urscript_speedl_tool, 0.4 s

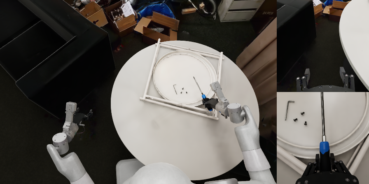R 422 1027 379, -18 81 56, 93 -5 37, 24. L -312 977 296, 14 59 79, 99 -4 -15, 71. Camera 1113, 0 92 39, 100 0 0

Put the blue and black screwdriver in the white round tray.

speedl(in_tool([0.088, 0.006, 0.076, 0.06, -0.05, -0.02]), a=5) # right
rq_move(255) # right
speedl(in_tool([0.000, 0.000, 0.000, 0.00, 0.00, 0.00]), a=5) # left
rq_move(0) # left
